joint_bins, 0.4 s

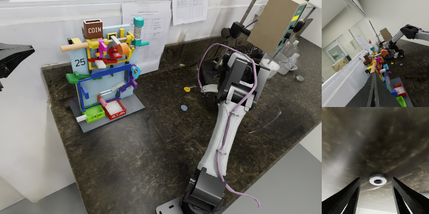R joints -44 149 128 -69 15 -94, 327 -606 18, -17 -18 -97, 77 -64 -2, 54. L joints 1 96 51 79 76 -3, 363 76 343, 23 -96 14, -83 -27 -48, 0. Camera -34 6 597, 54 -41 -74, -41 -89 20

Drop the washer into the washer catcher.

128 128 128 128 128 128 152 128 128 128 128 128 128 0
